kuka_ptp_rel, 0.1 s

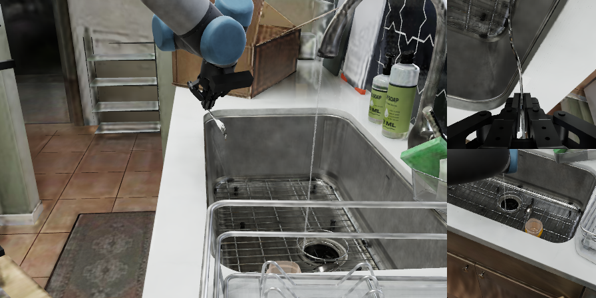R joints -201 -65 109 -137 -57 92, 628 46 327, 24 49 -84, -92 39 -3, 4. Camera -108 -659 648, 68 61 -40, 66 -75 0

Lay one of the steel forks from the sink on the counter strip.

PTP_REL {A1 0.02, A2 0.07, A3 -0.04, A4 -0.03, A5 -0.02, A6 0.01}
GRIP(0.0)
